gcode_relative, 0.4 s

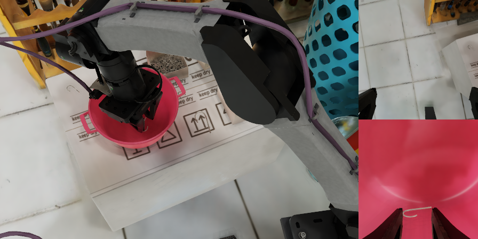R 245 13 45, -16 -18 -97, 74 -67 0, 27. L 271 353 314, 47 1 -88, -1 -100 -1, 90. Camera -117 -4 714, 47 -6 -88, -14 -99 0

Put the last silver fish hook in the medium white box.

T1 G91 G1 X-0.1 Y0.0 Z0.1 A0.0 B0.0 C0.0 S16.2
